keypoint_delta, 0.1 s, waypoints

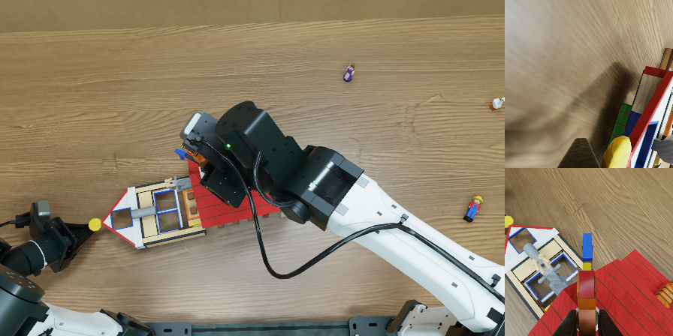R -69 634 235, -62 71 34, 48 0 88, 12. L -328 865 176, 58 62 54, 46 -79 41, 0. Camera 906, 0 94 34, 100 0 0

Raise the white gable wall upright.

R500500500502500504498500496 L514436504495496508494497510
